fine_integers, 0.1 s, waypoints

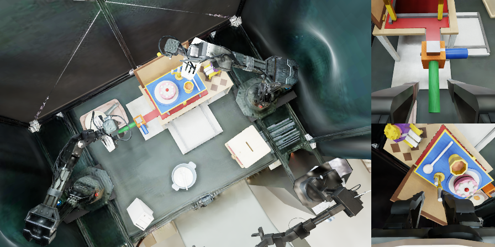R 219 -184 379, 23 15 -96, -65 76 -4, 30. L 150 170 245, 1 -70 -71, -100 -1 -1, 36. Camera -109 9 1459, 12 -7 -99, -48 -88 0
21889,-18387,37921,-9973,26850,930,2974,14955,17050,24494,17806,-17601,7340,3550

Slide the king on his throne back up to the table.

21441,-20665,37452,-12405,26231,1259,3168,14935,17060,24484,17806,-17604,7327,3646
